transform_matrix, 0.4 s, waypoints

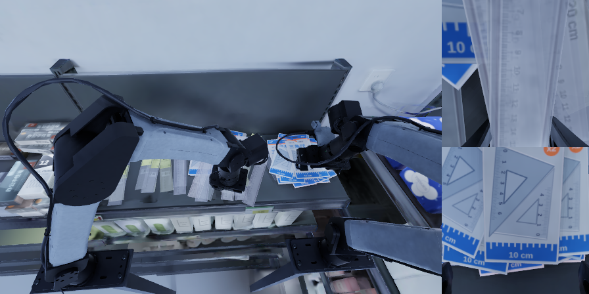R 237 -329 82, 32 0 -95, -1 -100 0, 94. L 209 -60 20, 19 -6 -98, -27 -96 1, 42. Camera -89 -1 573, 64 -6 -77, -6 -100 3
right matrix: 0.948 -0.007 0.318 0.237 -0.006 -1.000 -0.003 -0.329 0.318 0.001 -0.948 0.082; gripper: 0.094
left matrix: 0.944 -0.270 0.190 0.209 -0.264 -0.963 -0.060 -0.060 0.199 0.006 -0.980 0.020; gripper: 0.042

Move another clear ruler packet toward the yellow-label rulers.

right matrix: 0.948 -0.007 0.319 0.237 -0.006 -1.000 -0.003 -0.329 0.319 0.001 -0.948 0.082
left matrix: 0.977 0.100 0.187 0.208 0.096 -0.995 0.030 -0.058 0.189 -0.011 -0.982 0.018; gripper: 0.046
